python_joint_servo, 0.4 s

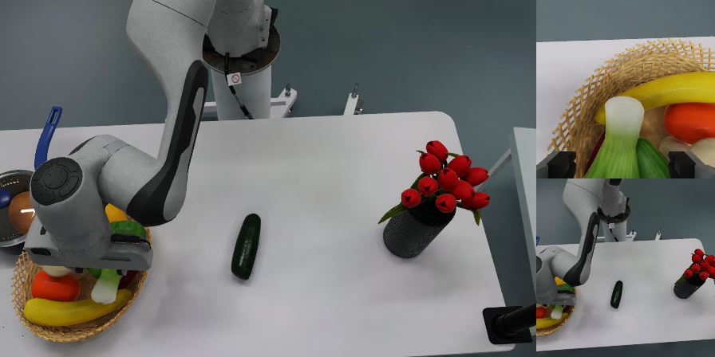R joints 23 47 -28 -85 25 135 16, 746 3 139, 15 -4 -99, 27 -96 8, 65. Camera 894 368 967, -45 -13 -88, -30 96 1
arm.servo_j([0.399, 0.825, -0.495, -1.479, 0.444, 2.350, 0.287])
arm.gripper.move(0.065)

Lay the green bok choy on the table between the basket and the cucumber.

arm.servo_j([0.372, 0.929, -0.477, -1.389, 0.437, 2.332, 0.306])
